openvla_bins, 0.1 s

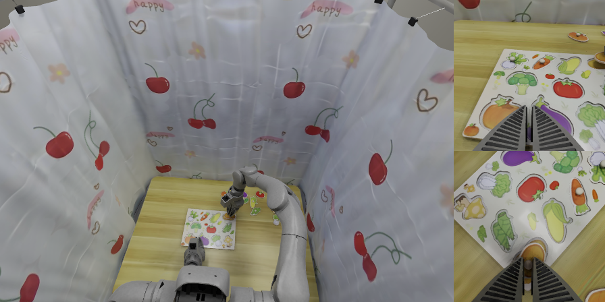R 19 373 1324, -17 76 63, -63 -58 52, 12. L -162 493 1240, -3 -13 99, 100 -2 2, 7. Camera 1277, 0 -67 -74

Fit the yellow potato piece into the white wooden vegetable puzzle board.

127 128 129 129 130 129 0 128 128 128 128 128 128 0
